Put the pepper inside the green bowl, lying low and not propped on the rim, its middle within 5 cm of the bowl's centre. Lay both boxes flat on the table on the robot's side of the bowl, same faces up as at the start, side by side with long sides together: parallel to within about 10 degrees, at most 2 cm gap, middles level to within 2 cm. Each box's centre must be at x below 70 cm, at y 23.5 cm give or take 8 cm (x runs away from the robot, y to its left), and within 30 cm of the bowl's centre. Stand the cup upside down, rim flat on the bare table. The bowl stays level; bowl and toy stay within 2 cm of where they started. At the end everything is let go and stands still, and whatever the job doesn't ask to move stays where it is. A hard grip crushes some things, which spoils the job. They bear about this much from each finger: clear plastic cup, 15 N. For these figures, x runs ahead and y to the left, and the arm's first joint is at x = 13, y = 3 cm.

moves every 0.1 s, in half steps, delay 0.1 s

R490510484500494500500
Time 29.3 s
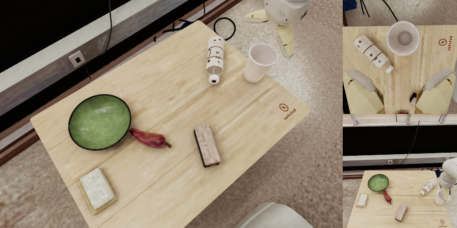C562 R567620370500599515562512423147e631522299

R479520465498488499500
R461534436496474499495
R448546418494462501495
R442554406493452499484
R442556403492446497486
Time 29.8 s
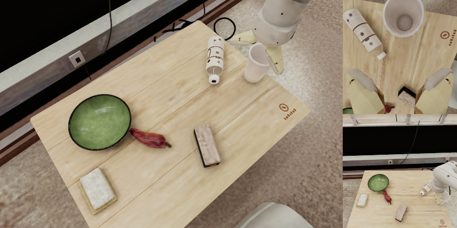C562 R558628356497599512578510438139e630522300

R438558400492444497480
R434558400492442497486
R437558399494442495481
R435556398494442495487
R434556400494444495488
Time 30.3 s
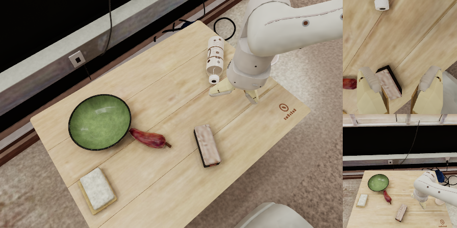C562 R543643331497600504599504485107e622526306

R434558400494448495494
R443552411497460495500
R451544423498470496500
R465530444498484499500
R475520460
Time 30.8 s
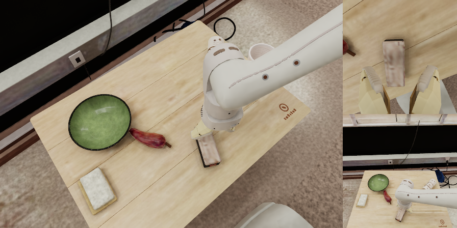C562 R529655310500600500598500520099e606532315

R489510481
R495504493
hold
hold
R500524500
R500546500
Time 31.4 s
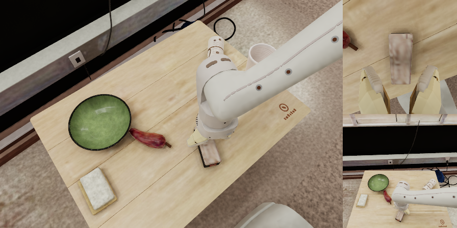C562 R527658306500600500598500522099e602534318

R506562499
R504568501
R506554499
R504538498
R501518498498498499460
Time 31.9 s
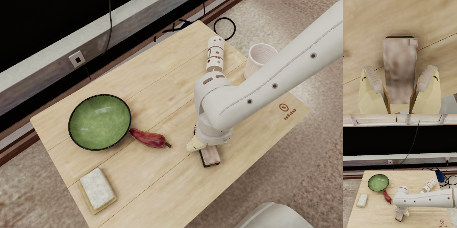C562 R527671307500600500598500522099e598542323

R501508498498498499460
R500502500500500500460
R500502500500500500460
R500474500500500500460
R500448500500500500460
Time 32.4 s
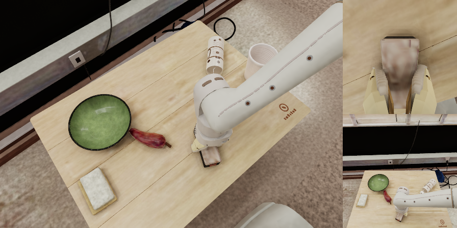C562 R527672307500600499597500523064e598542323

R498434503502502501460
R498436506
R499462504
R499488504
hold
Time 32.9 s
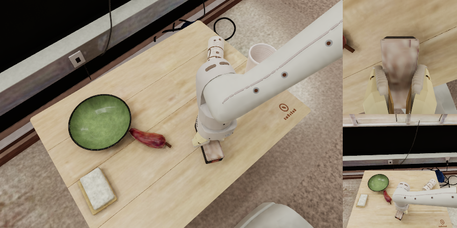C562 R527661307500600500597500522064e601535319

hold
R483486489500504500490
R467472477500506500490
R427468450502512501490
R401470432502520501490
R386496418499520502490
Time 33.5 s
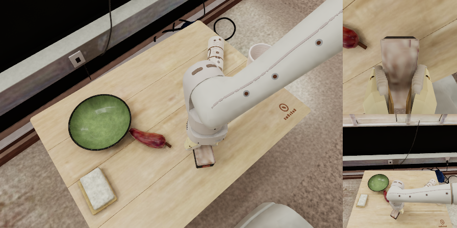C562 R518656300500600500599500512064e593535319

R388522416499524502490
R395540420498520499490
R403548426498516499490
R431558445498510499490
R457562461498504499490
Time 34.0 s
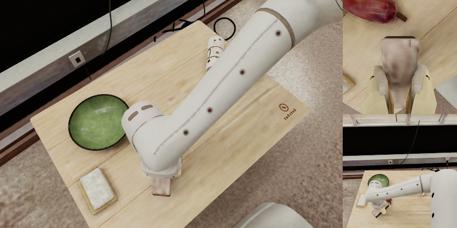C562 R492663282500600500600500491064e564544322

R481552482
R495540491
R498522499500500500523
R498508499500500500523
R500502500500500500518
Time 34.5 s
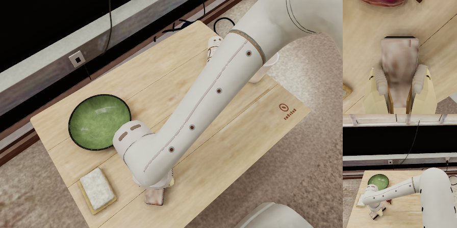C562 R488673279500600499599500490083e554551323

hold
hold
hold
R497480500
R496458499
R457438497502520501520
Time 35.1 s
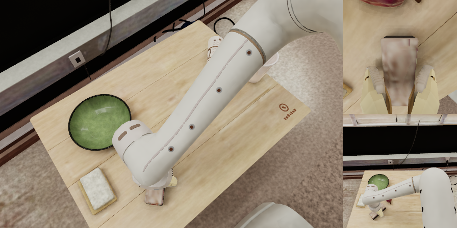C562 R488671278501600499600499490086e553551322

R423430495502542501520
R399454486499556502531
R394480485500564500522
R398498483500566500531
R397502482500566500521
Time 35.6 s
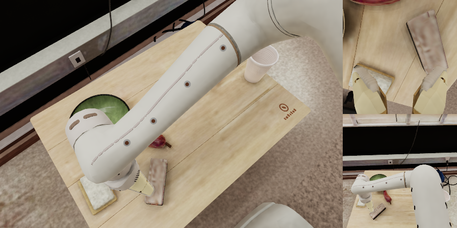C562 R466659277500600500583500445131e544549318

R404504486500552500510
R413506485500540500500
R437506489500520500500
R456504491
R480502497
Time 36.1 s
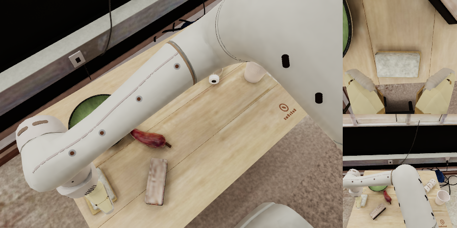C562 R445660274499600500558500418146e528555312

R494502498
hold
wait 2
R500518500
R500538500
R503552500
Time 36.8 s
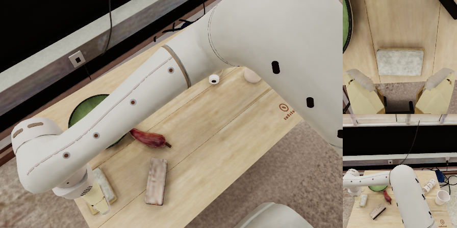C562 R443663274499600500558501418146e525557312

R504558498
R504546498
R504532498
R501516498498500499460
R502508497498500499460
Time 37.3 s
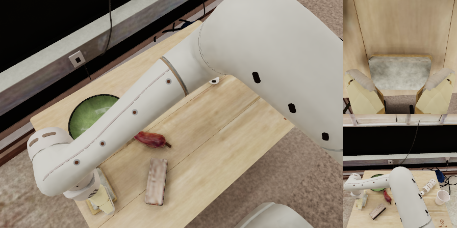C562 R444673274500600500558500418139e523562312

R500502497500500500460
R501500498500500500460
R501500498500500500460
R501500498500500500460
R500500500500500500460
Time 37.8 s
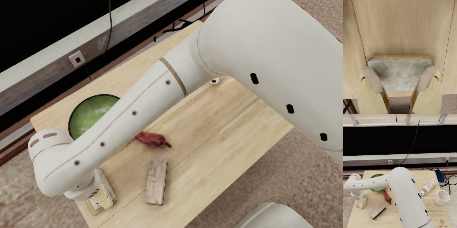C562 R444674274500600500558500418102e523562312

hold
R500474500
R500448500
R497434500
R498436503
R498460503
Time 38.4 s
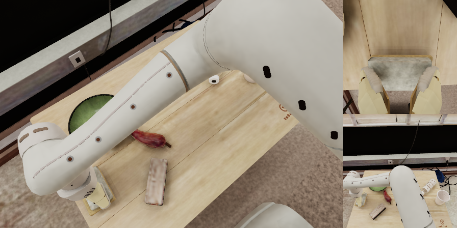C562 R444664274500600500558500419102e525558312

R498484503
hold
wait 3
R521500506500516500490
R540500511500530500490
R561502520500550500490
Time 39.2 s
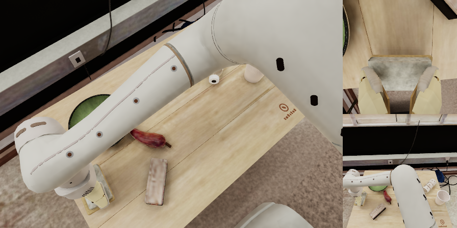C562 R448661275500600500548500412102e530555313

R571502523500568500490
R579510526500570500490
R579516526502568501490
R570532525502542501490
R559546519500516500490
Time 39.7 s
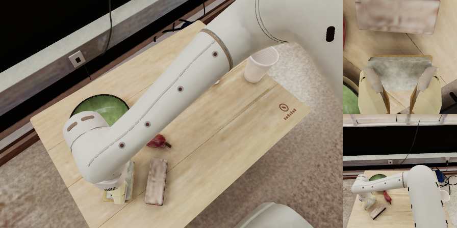C562 R466665280499600500492500400102e543552319

R534548509500506497490
R513542503
R501524498500500500530
R501510498500500500530
R501504498500500500523
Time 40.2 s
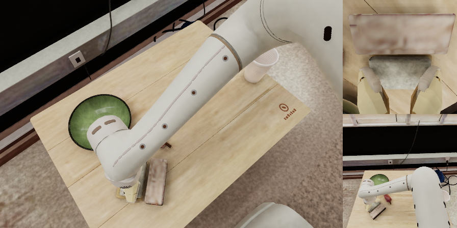C562 R470672282500600500489500401116e546555322

R501504498500500500505
hold
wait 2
R502484504
R504466511
R516452548500506500483
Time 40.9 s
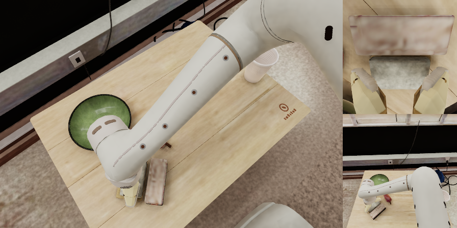C562 R471671282500600500490500401130e547554322

R528450581500514500483
R535456604502524501469
R538466609502528501477
R537474598502522501486
R531480583500516500500
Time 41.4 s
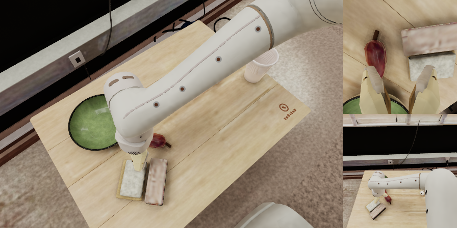C562 R478661302500600500475500403091e562547324

R523486559500508500500
R516490541
R507494521
R503496510
R500496503
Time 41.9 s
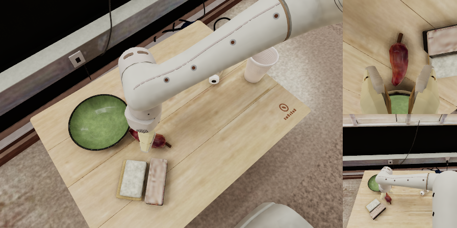C562 R482659313500600500471500404089e569546325

hold
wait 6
R500522500
R500544500
R502562497498502499500
R502568494
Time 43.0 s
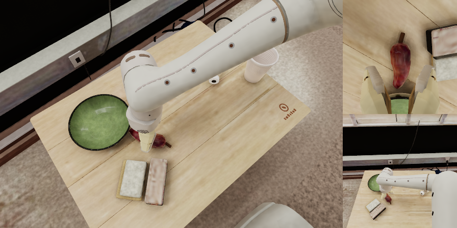C562 R482665314499600500469500405089e568549326

R502554494
R502540494
R499520494500500500460
R501510496500500500460
R500504497500498500460
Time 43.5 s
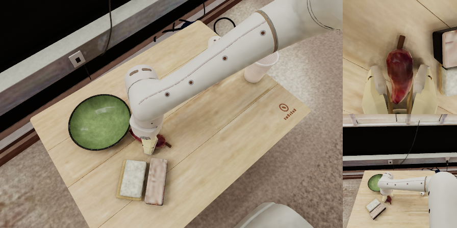C562 R482673313500600500469499405064e566554328

R500504497500498500460
R511490496500500500460
R521478493500500500460
R524448496500500500460
R525428497
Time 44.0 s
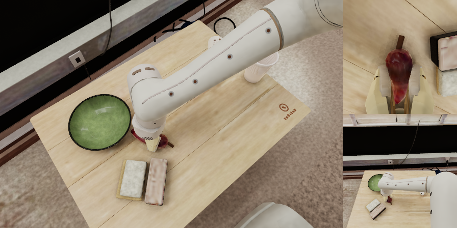C562 R485670312500600499469499405047e568552327

R513436500
R506452502
R500476500
R499492502
hold
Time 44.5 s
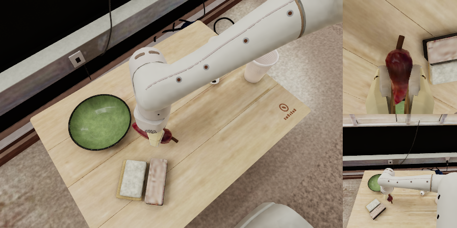C562 R488658312500600500469500405047e573545325

hold
R477496507
R452492513
R413488520
R385484526
R368486528
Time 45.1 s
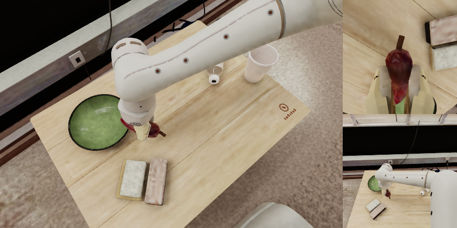C562 R475656317500600500469500405047e564547324

R364492527
R375514523
R385534519
R427560511
R462576500
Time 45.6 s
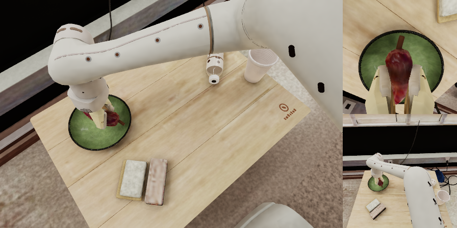C562 R445657325499600500469499405047e539558321

R487564500
R497544498
R498522499500498500526
R498508499500500500526
R498502499502500501520
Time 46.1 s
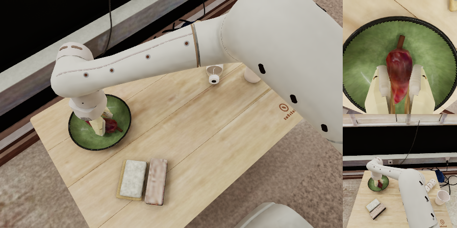C562 R442668325500600499469499405059e534565321

hold
hold
hold
hold
R509478502
R516458505
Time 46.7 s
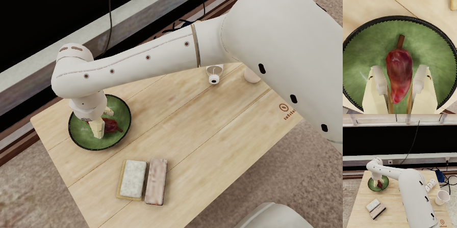C562 R442668325499600500470500405070e536564321

R558444520502502507500
R595442532504502514500
R623444551508502519500
R628450550508502522500
R634456550509504525508
